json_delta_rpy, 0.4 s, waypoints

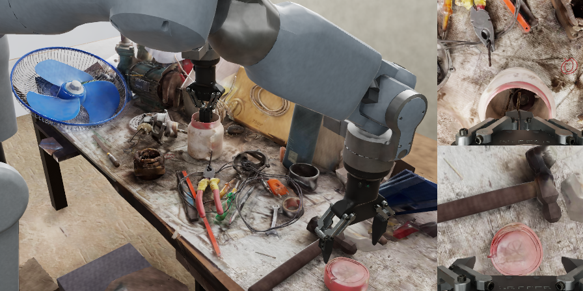R 441 -579 66, 0 0 -100, 97 -25 0, 100. L 528 -72 70, -1 0 -100, -51 86 0, 3. Camera -109 -893 627, 55 66 -51, 77 -64 0

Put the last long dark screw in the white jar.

{"right": {"position": {"x": 0.0, "y": -0.2, "z": -0.1}, "rotation": {"roll": 0.0, "pitch": 0.0, "yaw": 0.1}}, "left": {"position": {"x": -0.2, "y": -0.3, "z": -13.8}, "rotation": {"roll": 0.1, "pitch": -0.3, "yaw": -0.1}, "grip": 0.00}}
